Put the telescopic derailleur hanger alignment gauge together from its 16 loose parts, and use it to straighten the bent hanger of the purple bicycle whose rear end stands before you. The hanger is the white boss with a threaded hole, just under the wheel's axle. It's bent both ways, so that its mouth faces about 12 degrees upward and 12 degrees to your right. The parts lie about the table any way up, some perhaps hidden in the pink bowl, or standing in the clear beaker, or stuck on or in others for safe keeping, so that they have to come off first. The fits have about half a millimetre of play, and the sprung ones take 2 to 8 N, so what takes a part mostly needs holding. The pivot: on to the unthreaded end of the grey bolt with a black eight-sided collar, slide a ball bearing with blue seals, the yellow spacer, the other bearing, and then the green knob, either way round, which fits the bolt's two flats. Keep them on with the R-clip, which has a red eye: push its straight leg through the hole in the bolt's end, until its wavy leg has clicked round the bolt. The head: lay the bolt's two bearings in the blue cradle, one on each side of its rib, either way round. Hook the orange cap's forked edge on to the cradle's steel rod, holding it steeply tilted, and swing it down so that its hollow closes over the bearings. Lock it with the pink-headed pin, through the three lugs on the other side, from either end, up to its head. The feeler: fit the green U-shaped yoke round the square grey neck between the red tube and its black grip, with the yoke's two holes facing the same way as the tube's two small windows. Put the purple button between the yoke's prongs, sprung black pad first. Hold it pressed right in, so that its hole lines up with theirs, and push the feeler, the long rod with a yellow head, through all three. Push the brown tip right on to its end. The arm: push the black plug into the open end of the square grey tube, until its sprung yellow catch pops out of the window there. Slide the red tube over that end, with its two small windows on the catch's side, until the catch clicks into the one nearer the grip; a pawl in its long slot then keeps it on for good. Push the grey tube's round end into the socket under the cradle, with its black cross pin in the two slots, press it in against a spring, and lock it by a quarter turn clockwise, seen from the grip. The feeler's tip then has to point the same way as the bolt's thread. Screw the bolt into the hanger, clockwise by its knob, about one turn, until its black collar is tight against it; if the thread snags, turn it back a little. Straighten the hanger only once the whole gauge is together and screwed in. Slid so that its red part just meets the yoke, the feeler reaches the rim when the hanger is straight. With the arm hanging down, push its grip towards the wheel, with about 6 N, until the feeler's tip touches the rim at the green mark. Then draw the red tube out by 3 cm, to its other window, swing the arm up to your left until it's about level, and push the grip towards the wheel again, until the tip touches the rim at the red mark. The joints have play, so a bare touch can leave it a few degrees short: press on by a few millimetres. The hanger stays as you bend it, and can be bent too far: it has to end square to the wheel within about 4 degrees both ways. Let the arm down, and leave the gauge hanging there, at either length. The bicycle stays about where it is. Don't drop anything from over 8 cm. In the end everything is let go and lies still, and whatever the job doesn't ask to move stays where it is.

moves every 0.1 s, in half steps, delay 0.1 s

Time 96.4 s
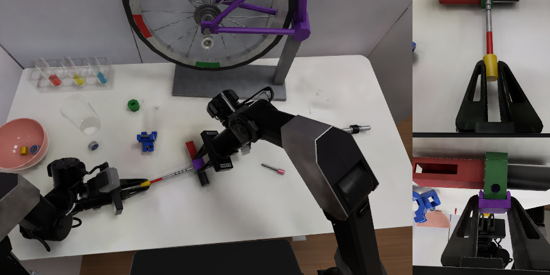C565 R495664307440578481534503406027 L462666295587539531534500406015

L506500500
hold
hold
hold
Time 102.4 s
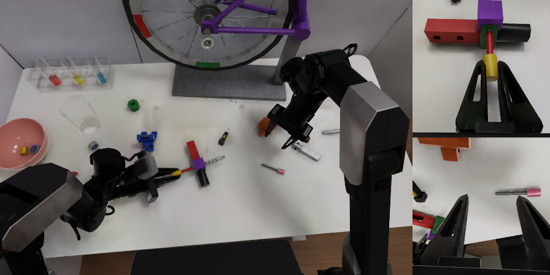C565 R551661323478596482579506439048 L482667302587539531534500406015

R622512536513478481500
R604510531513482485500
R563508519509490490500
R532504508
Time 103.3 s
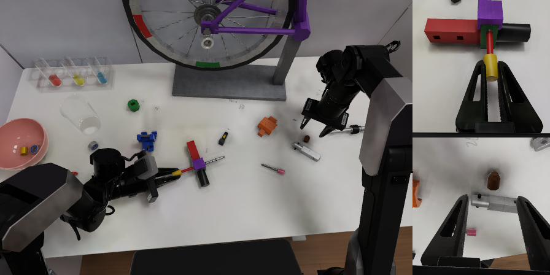C565 R575663331493599489589501454048 L482667302587539531534500406015

R496518496500494498485
R496528492498496498491
R498530492
R498526492498496500500
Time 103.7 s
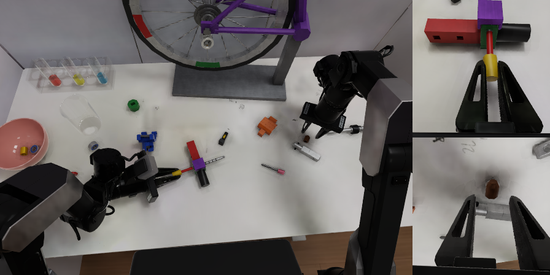C565 R575668330494599489589500455033 L482667302587539531534500406015

R498520494
R498512496
R498510498
R498510498
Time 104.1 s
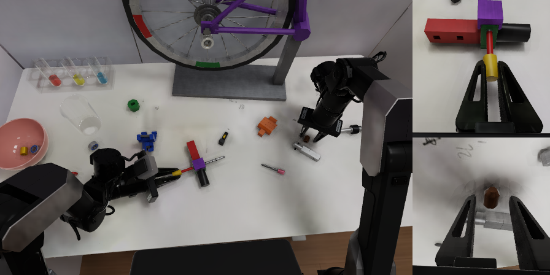C565 R575671330494599488590500457033 L482667302587539531534500406015

R498514498
R498514496
R498510496
R498508496
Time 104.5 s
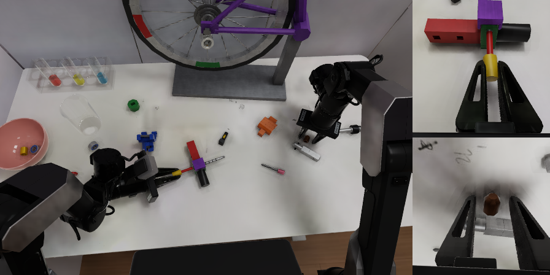C565 R575674329494599488590500457033 L482667302587539531534500406015

R498504498500500498467
R498502498500500498467
R498502500500498500482
R498502500500500500486
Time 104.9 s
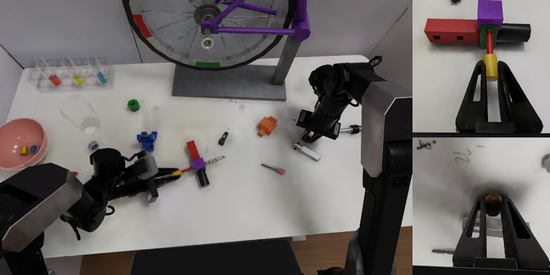C565 R575674329495599489590500457015 L482667302587539531534500406015

R498502500500500500486
R498500500500500500486
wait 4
R500484498
R500468498
R486452499500506500490
R474440501502512500490
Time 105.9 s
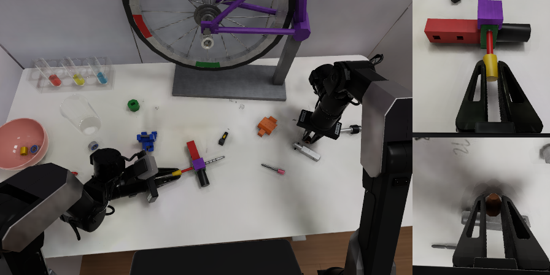C565 R575671328495599486590498456015 L482667302587539531534500406015

R434460493504524502490
R399486485504538502490
R371500473502542502490
R359502469502544500490
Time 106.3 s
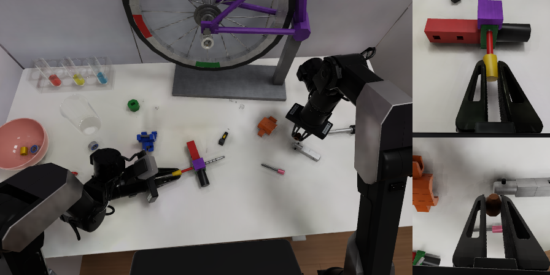C565 R562666327492599490575499434015 L482667302587539531534500406015

R358504467502544500490
R354504466502542502490
R373506469502534502490
R393506474500528500490
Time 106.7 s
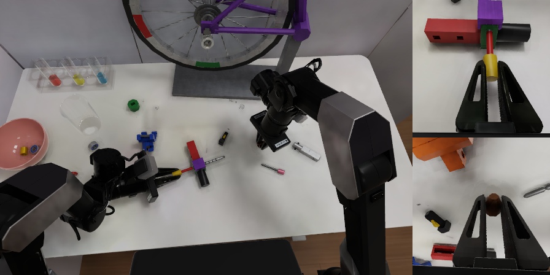C565 R536667321490599494546500411015 L482667302587539531534500406015

R417504476500514500490
R433506474500502500490
R455506480
R471502488
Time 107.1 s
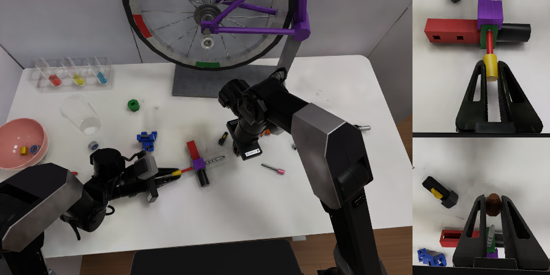C565 R521667317488599496536500407015 L482667302587539531534500406015

R484502495
R492502498
hold
hold
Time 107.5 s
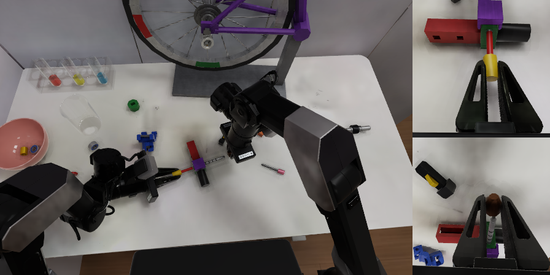C565 R517667315488599496537500407015 L482667302587539531534500406015

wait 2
R498498500500502500490
R496494498502506500490
R494496496500504500490
R494500494
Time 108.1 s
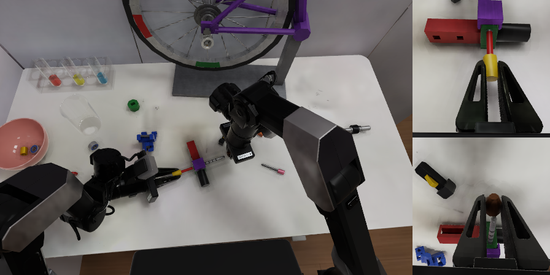C565 R517667315489599496534500406015 L482667302587539531534500406015

R496502496
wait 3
R496498498
R492498496
R490500495
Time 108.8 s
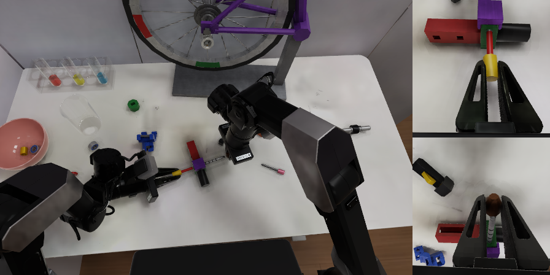C565 R516667315489599496534500406015 L482667302587539531534500406015

R490500495
R490498497
R490498497
R490500497
